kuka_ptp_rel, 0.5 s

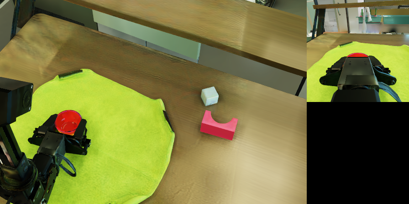R joints 10 43 51 -1 -84 4, 338 72 25, 96 21 -19, 21 -98 -5, 45. Camera 38 -224 640, 53 24 -81, 41 -91 0

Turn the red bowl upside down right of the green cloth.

PTP_REL {A1 -0.03, A2 -17.97, A3 4.13, A4 -0.89, A5 19.34, A6 10.58}
GRIP(38.0)
